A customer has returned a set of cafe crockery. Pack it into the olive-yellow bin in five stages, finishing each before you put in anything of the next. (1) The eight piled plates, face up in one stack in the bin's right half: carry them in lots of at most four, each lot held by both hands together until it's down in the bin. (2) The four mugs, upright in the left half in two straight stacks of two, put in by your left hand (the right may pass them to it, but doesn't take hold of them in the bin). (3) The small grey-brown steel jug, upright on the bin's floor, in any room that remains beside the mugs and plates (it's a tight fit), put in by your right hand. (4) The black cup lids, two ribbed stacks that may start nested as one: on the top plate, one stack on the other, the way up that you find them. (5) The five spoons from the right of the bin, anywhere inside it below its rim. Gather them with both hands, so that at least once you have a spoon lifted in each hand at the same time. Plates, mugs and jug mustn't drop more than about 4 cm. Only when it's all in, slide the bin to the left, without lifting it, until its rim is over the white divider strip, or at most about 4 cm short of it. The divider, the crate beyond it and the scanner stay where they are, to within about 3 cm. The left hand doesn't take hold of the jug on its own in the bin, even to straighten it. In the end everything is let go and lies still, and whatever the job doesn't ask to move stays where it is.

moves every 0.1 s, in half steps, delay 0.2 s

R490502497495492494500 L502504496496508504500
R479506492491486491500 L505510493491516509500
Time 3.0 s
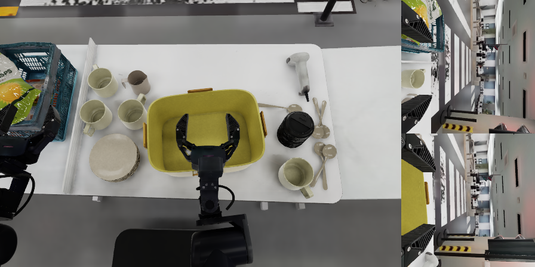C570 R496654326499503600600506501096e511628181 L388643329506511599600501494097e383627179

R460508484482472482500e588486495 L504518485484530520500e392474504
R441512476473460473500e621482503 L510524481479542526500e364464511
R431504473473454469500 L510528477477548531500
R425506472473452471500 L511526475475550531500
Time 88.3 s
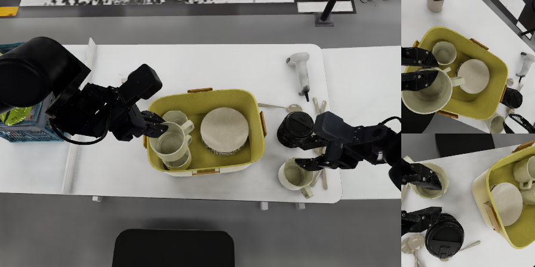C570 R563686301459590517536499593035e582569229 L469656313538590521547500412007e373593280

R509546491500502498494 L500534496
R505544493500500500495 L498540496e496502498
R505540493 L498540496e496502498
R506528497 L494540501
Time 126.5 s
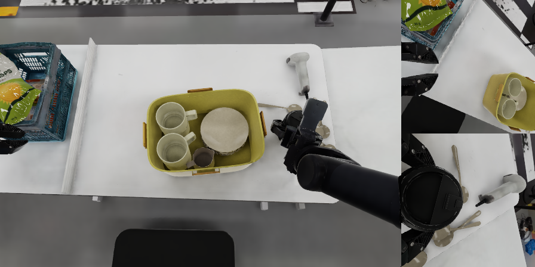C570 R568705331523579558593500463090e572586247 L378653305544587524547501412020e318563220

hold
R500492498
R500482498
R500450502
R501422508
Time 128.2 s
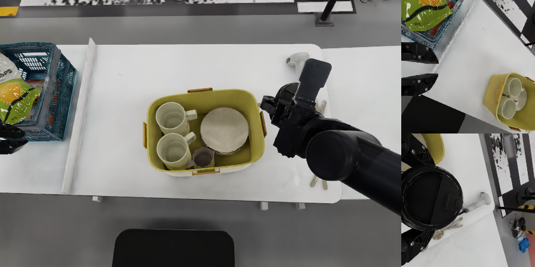C570 R551664331522579557593500464089e580570234 L378653305544587524547501412020e318563220

R418498503e485532532
R446498502e490526517
R448498502
R438496505
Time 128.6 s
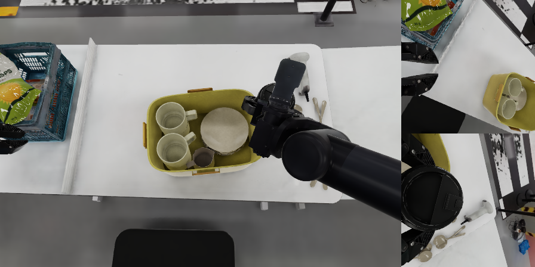C570 R539664330522579557593500464089e578574240 L378653305544587524547501412020e318563220

R418496505
R446496504
R452496503
R454496503
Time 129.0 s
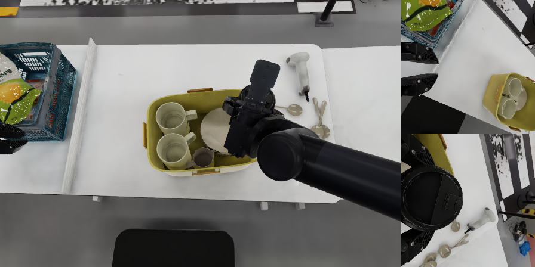C570 R527664331522579557593500464089e575578246 L378653305544587524547501412020e318563220

R450496503
R462496504
R470496503
R478496504
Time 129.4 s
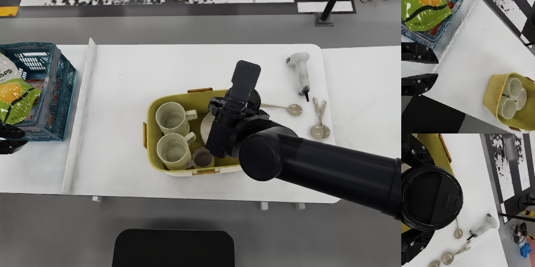C570 R519664331522579557593500463089e572581250 L378653305544587524547501412020e318563220

R482496504
R484496504
R484496504
R484496504
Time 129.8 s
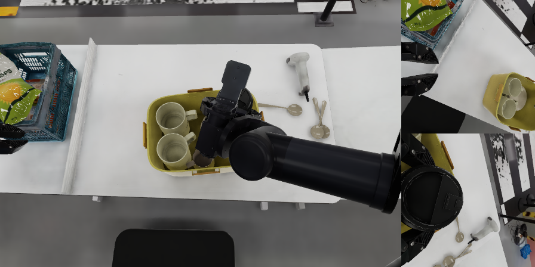C570 R515664331522579557593500463089e570582253 L378653305544587524547501412020e318563220

R484496504
R488498505
R494498505
R500496504
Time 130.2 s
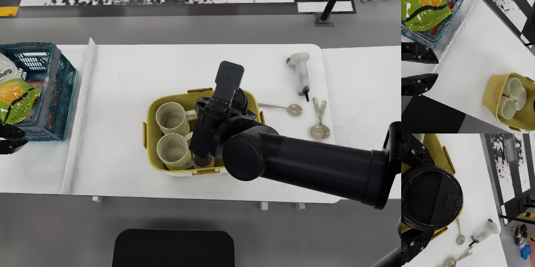C570 R512664331522579557593500464089e569583254 L378653305544587524547501412020e318563220

R500496504
R500496504
R500496504
R500496504
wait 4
R500514500
R500528498
R497558492
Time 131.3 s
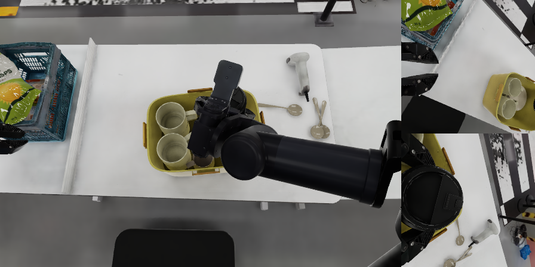C570 R512664332522578558593501463089e568584255 L378653305544587524547501412020e318563220

R497580490
R499594488
R499596488
R499582488
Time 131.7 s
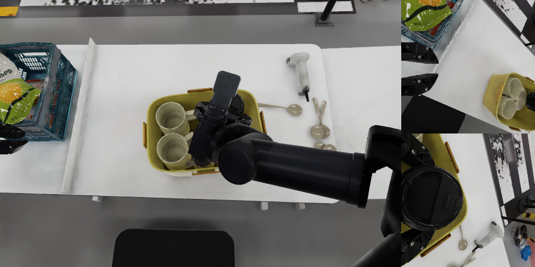C570 R511677332522578558593502463089e564590256 L378653305544587524547501412020e318563220

R501566490
R501546494
R501532494
R500520496
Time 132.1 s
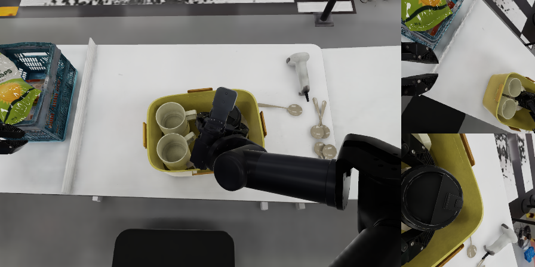C570 R511690331522579558593501463089e560596257 L378653305544587524547501412020e318563220

R500514496
R500510496498500498514
R499506494498500498508
R499504494498498500506e501508492
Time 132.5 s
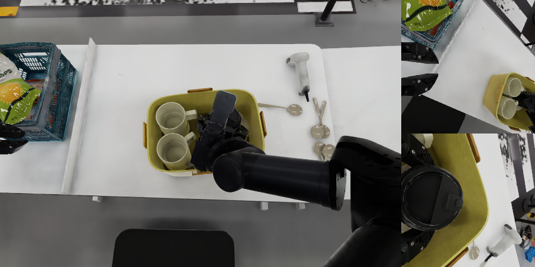C570 R511693331523579557593500463090e559597257 L378653305544587524547501412020e318563220

R500504496e503506492
R502504496
R500502496
hold
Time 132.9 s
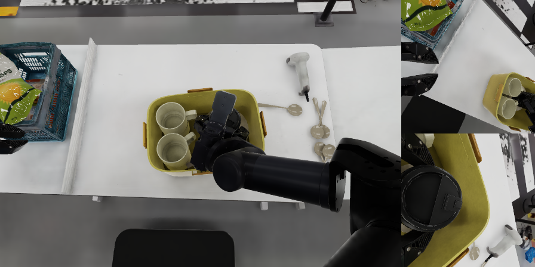C570 R511693331522579557593500463096e559598257 L378653305544587524547501412020e318563220

R500492498
R500484498
R500466502
R500452504
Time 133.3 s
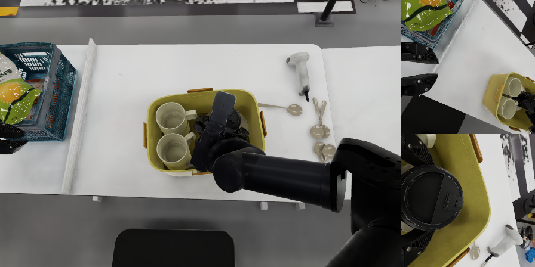C570 R511692330522579557593500464096e560597256 L378653305544587524547501412020e318563220

R500442504
R498440504
R498438504
R500434504
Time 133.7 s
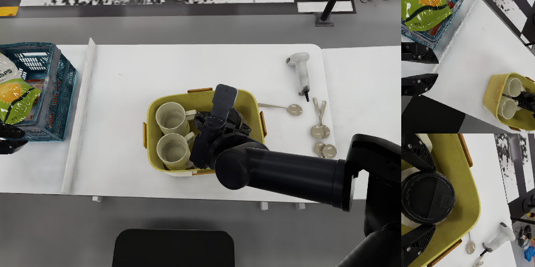C570 R511682330523579556593500463096e564592256 L378653305544587524547501412020e318563220

R516428498
R530422495500496500500
R563440483496488500500
R584460473492480501500
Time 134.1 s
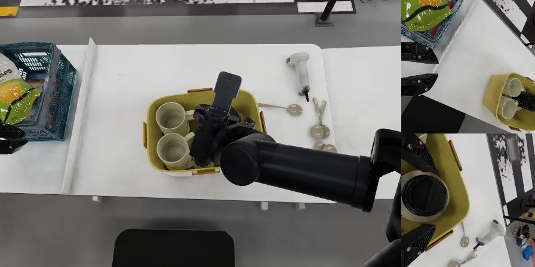C570 R514669328522580556593499464096e570584250 L378653305544587524547501412020e318563220

R610480460488478499500
R612488458488476499500
R620496455488476499500
R620500457488476499500
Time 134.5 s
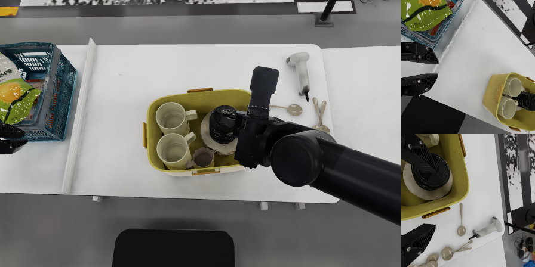C570 R535664319509586551599499485096e580570232 L378653305544587524547501412020e318563220

R622512457488478497500
R618524457490478497500
R616534455488480499500
R617540451486480500500
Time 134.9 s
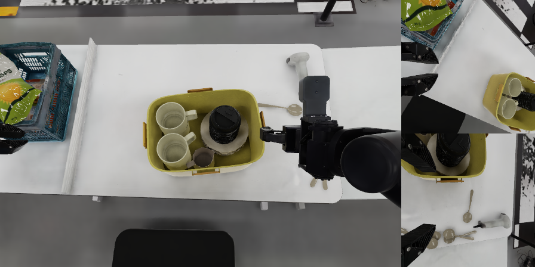C570 R557668310499590544600499505096e583563219 L378653305544587524547501412020e318563220

R612540454486480498500
R608540454486480498500e500488502
R579530465490486499500e501492506
R558522474494492497500
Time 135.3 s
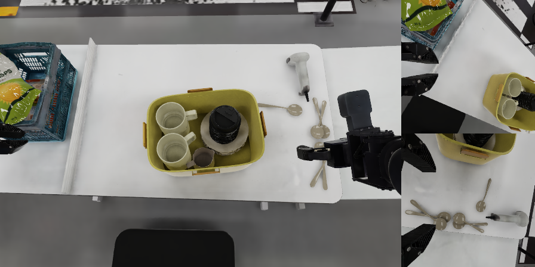C570 R576675302492593536598500520096e583561216 L378653305544587524547501412020e318563220

R525510489
R510504497
hold
hold
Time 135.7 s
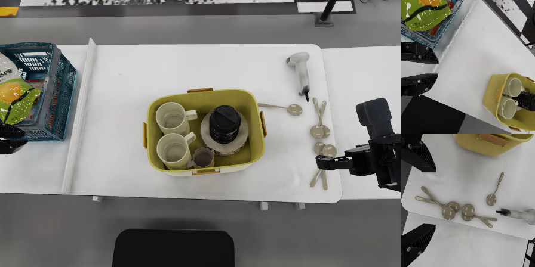C570 R583678299492594533597500523096e583561217 L378653305544587524547501412020e318564221

hold
R497504508498512502500 L516500498491494495500
R490506519498522504500 L534498498485490490500
R480510542501540506500 L569492505472484481512
R474514557501556508500 L593492504459476472512
R467518566501562508500 L608488509457472470518
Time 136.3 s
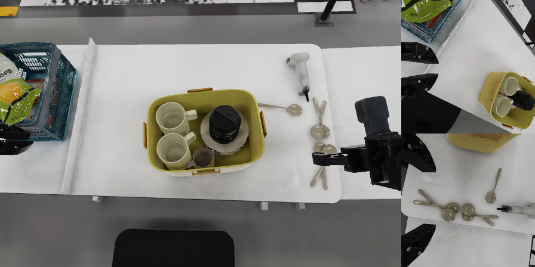C570 R581679303496594534600503505096e583563220 L386653303550585515553484417023e320566227

R469522568501568508500 L608490509453470471513
R467524566499568510500 L611490506450472469518
R466524562499568510500 L609494506450470469513
R467524564499568510495 L609498504450470469518e542560552
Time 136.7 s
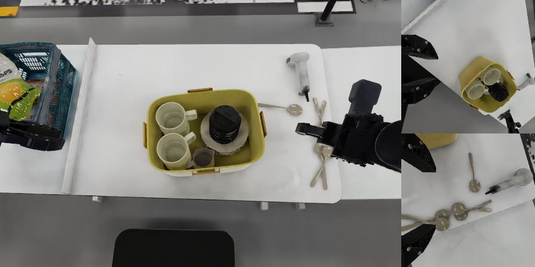C570 R574683317506594534589510456096e581570230 L411650304568573499559444442043e326574244

R463524564501568510495 L609502500448470469512e543566542
R463522568501568510486 L613498500448468467517
R461522567499566510488 L611500502448470467512
R463518568501568510482e442572563 L606504497450472469517
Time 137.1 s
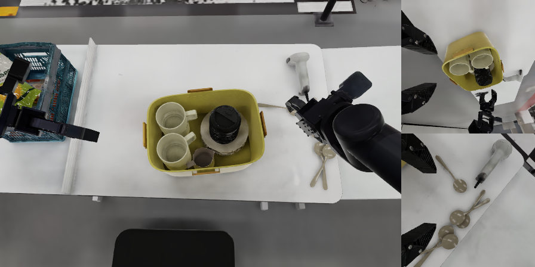C570 R567688330516595527553515417091e575581242 L436647304585552492550415482062e334585254

R461518569501570510487e430576564 L602506497453472473512
R460524563501568512483 L574508494466482480511
R465520564501564512488 L550508493476490486506
R479512547501548508489 L522504500487492495500
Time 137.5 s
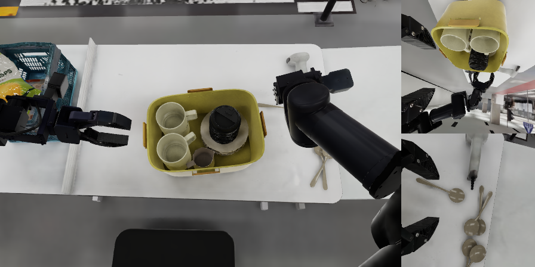C570 R560693344520596518505517402071e562593256 L457647304595531495531407519079e341595257

R488502536502532504494 L506506495e503514492
R498502516500516502500 Le501510494
R497498506e490510501
Re499508494
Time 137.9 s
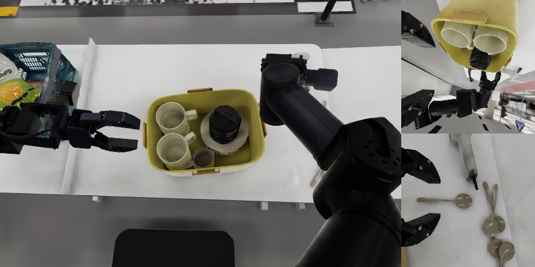C570 R556695351521597513480517404061e550599265 L459647304596529497529407525082e343598257

hold
hold
hold
hold
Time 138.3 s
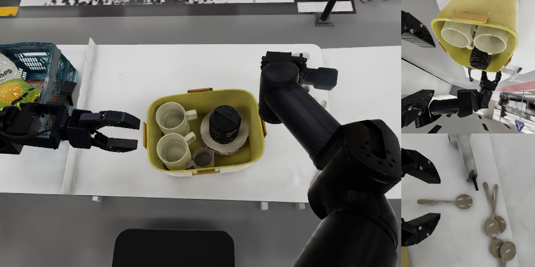C570 R556695351521597513480517404061e549600265 L459647304596529497529407525082e343598257

hold
R500512502500500500489
R500526502500500500489
R502544500500500500474
R504556500500500500479
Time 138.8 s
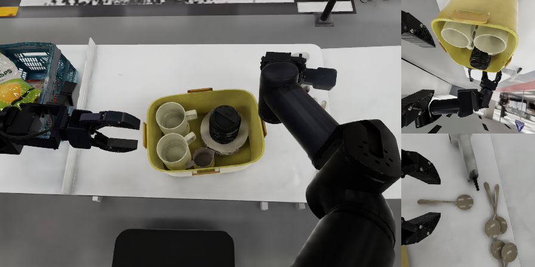C570 R556697352520597513480517404053e547601266 L459647304596529496529407525082e343598257

R504552498498502500482
R504544498498502500491
R506530497
R506520497
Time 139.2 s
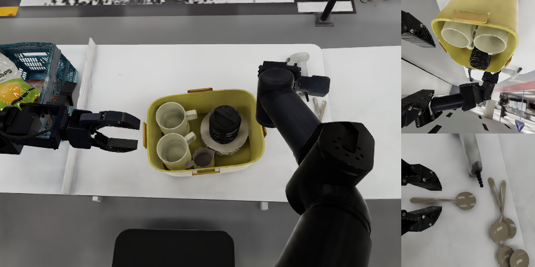C570 R556707352520597513480517404030e541604268 L459647304596529496529407525082e343598257

R504510498500500498471
R500504500500500500472e494508497
R502502500500500500482
R500504496500502502493
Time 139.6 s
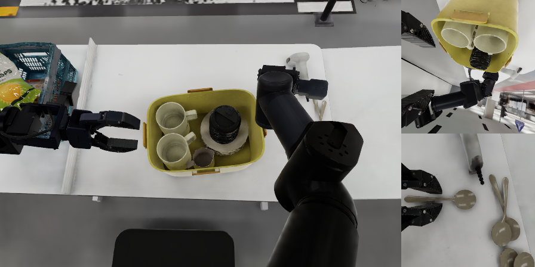C570 R557709352521597513481518403008e537605269 L459647304596529496529407525082e343598257

R500504496500500500493
R500504496500500500493
R500496496
R500490496
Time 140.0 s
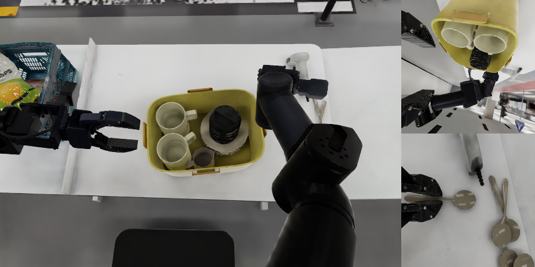C570 R557709352520597514480518404008e538605269 L459647304596529496529407525082e343598257

R502466500
R504446502
R498420502500496502493
R492402501498494504493
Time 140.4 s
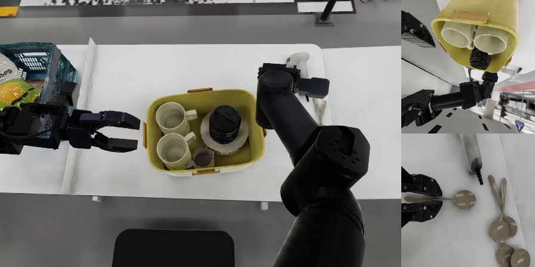C570 R557704351520597513480517404008e543603266 L459647304596529496529407525082e343598257

R488386501499488508493
R480380498497482512493
R479378496496480515493e554460474
R477376496498480514493e544460479
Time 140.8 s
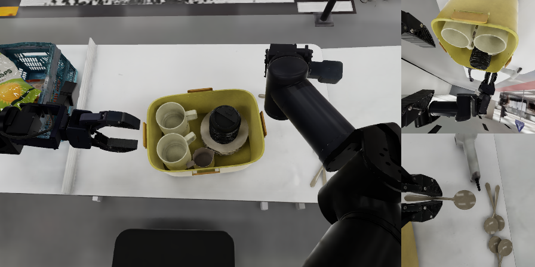C570 R554683349513599510487511402008e555596262 L459647304596529496529407525082e343598257

R471390489498482514493
R462402482497482512493
R436436469497486510493
R421462456497488508493
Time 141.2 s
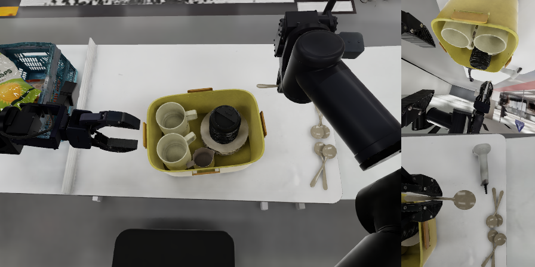C570 R547661345502600506500506400008e563589258 L459647304596529496529407525082e343598257

R403488440497488508493
R401496438497488508493
R396500433497488508493
R396500435497490506493
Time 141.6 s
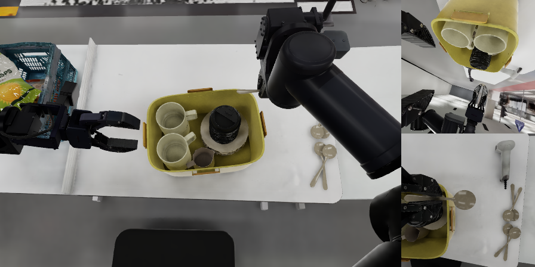C570 R529656335495600504507504400008e566588255 L459647304596529496529407525082e343598257

R394502433495488507493e493504507
R392500433497486508493e489502513
R399498436499488506493
R394500435497488508493
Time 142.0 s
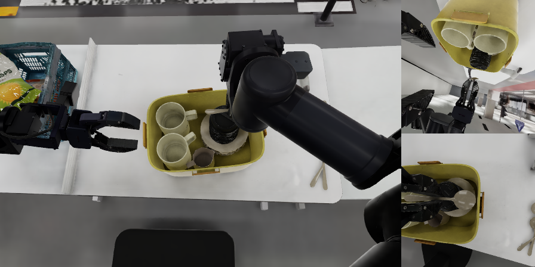C570 R508656321490599500514502401008e564591256 L459647304596529496529407525082e343598257

R398500434495488509493
R405500438495490507493e471508529
R431500455498492504493e479496528
R455498473500494502493
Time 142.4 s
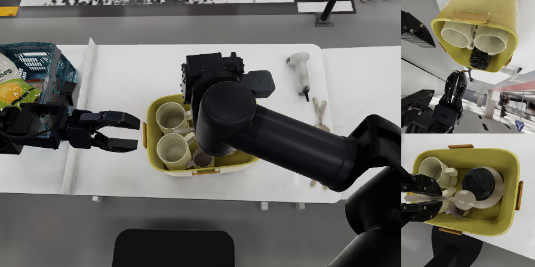C570 R487657308484599496520499402008e559594260 L459647304596529496529407525082e343598257

R480498486
R491498495
hold
hold
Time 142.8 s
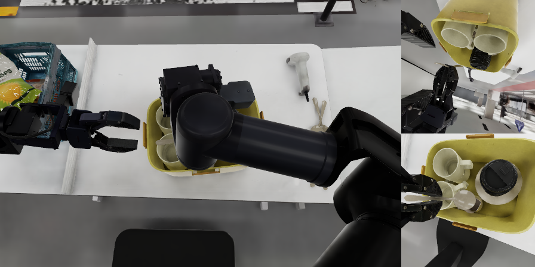C570 R481656305483598496523500403008e557594263 L459647304596529496529407525082e343599257

hold
L518506500
L536512500
L544516497
L538516496
L530514497
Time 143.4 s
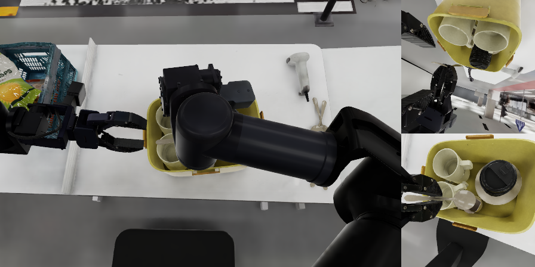C570 R481656305483598496523500403008e556594263 L465649304596528496528407524082e346600258

L524512499
L520510500
L516508498
L512508499500500500492
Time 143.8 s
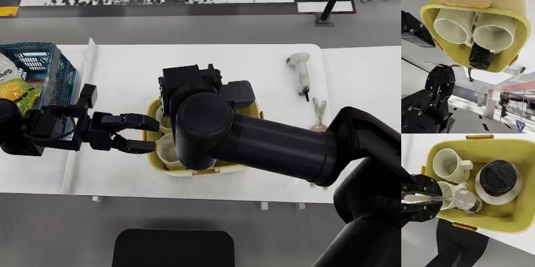C570 R481656305483598496523500403008e556594263 L471651303596528496528407525082e349603260

L512508501500500500492
L514508500500500500494
L514506500
L508504499
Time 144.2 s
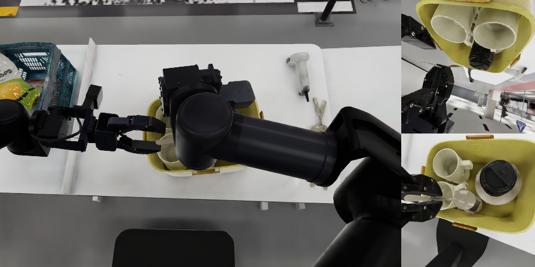C570 R481656305483598496523500403008e556594263 L474652303596528496528407524075e351604261

L502502500500500500460
L500502500500500500460
L500502500500500500460
L500502500500500500460
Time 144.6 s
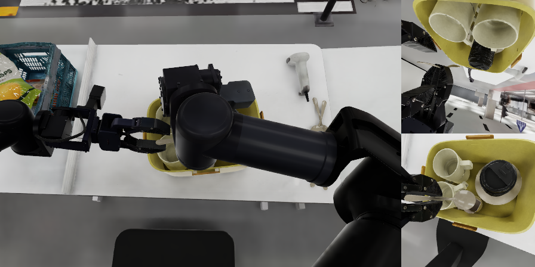C570 R481656305483598496523500403008e556594263 L475652303596528496528407524047e352604261

L500500498500500500465
L500500500500500500478
L504490502500500498493
L502496500
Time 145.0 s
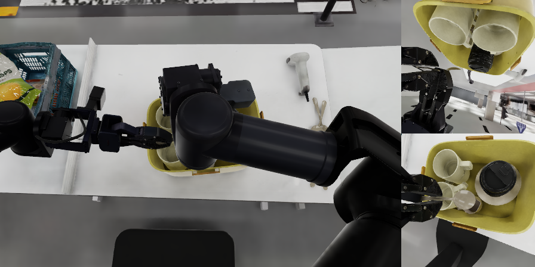C570 R481656305483599496523500403008e556594263 L474653303596529496529407525004e352604261

L502496500
L502496500
L502496500
L502496500
L502496500
L502496500
L502496500
L502496500
L502496500
L502496500
R500502498500498500514 L502496500
R500502498500498500513 L502496500
R500502498500500500511
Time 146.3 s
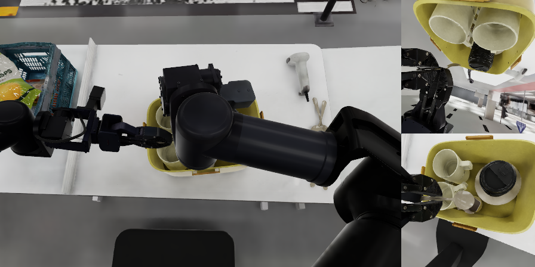C570 R481656305483599496523500403009e556594263 L474653303596529496529407524004e352604261

L496504502
L496506502
L496504502
L498504502
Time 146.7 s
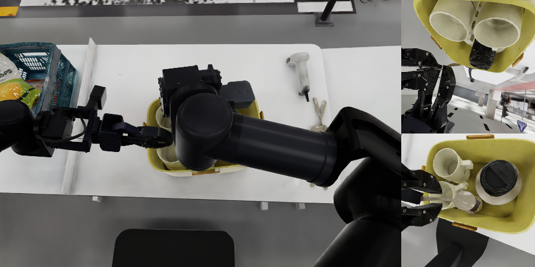C570 R481656305483598496523500403020e557594263 L475652303596528496528407524004e352604261

hold
R502490502
R504480502
R513462505
